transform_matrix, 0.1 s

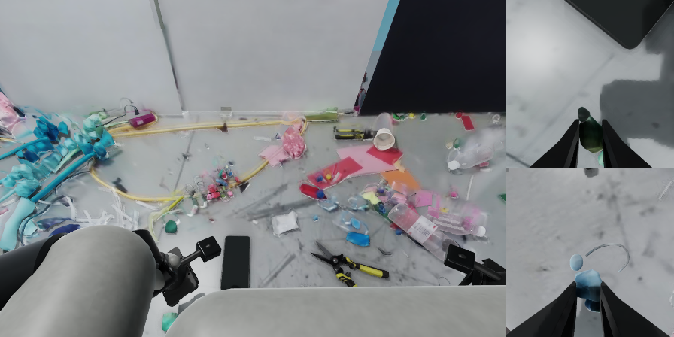R 233 -391 90, 16 22 -96, 81 -59 0, 19. L 275 213 61, 12 -14 -98, -83 -56 -2, 18. Base. Camera 64 60 676, 69 0 -72, -1 -100 0
right matrix: 0.571 0.805 0.158 0.233 0.775 -0.593 0.219 -0.391 0.271 -0.003 -0.963 0.090; gripper: 0.019
left matrix: 0.551 -0.827 0.116 0.275 -0.814 -0.563 -0.144 0.213 0.184 -0.015 -0.983 0.061; gripper: 0.018
base: 0.000 0.000 0.000

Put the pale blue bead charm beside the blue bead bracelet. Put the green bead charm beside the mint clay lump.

right matrix: 0.573 0.806 0.149 0.211 0.777 -0.592 0.214 -0.411 0.261 -0.007 -0.965 0.083; gripper: 0.014
left matrix: 0.473 -0.877 0.080 0.254 -0.863 -0.480 -0.157 0.208 0.176 0.005 -0.984 0.058; gripper: 0.013
